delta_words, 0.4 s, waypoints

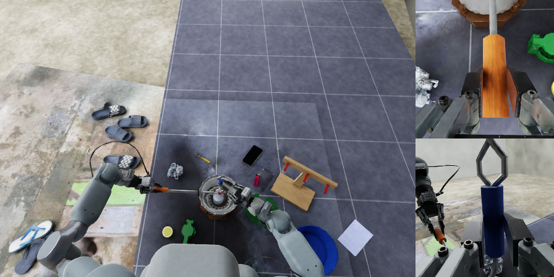R 48 1042 354, -80 -1 59, 59 1 80, 20. L -261 1212 373, 71 71 -4, -5 0 -100, 22. Camera 1434, -1 87 49, 100 1 0

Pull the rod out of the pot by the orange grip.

R right 0 close 20 L left 103 away 6 ccw 1 close 22
